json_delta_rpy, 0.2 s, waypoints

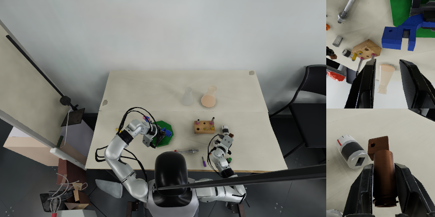R 288 -356 59, 66 -66 -36, -68 -73 8, 23. L 302 34 174, 25 -49 -83, 71 68 -18, 27. Camera -96 17 1053, 53 1 -85, -3 -100 -3

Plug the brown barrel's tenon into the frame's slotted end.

{"right": {"position": {"x": -1.4, "y": 23.4, "z": 11.1}, "rotation": {"roll": -7.5, "pitch": 0.7, "yaw": 6.4}, "grip": 0.00}, "left": {"position": {"x": 3.1, "y": -2.1, "z": 4.0}, "rotation": {"roll": -1.1, "pitch": -0.6, "yaw": 0.0}, "grip": 0.34}}
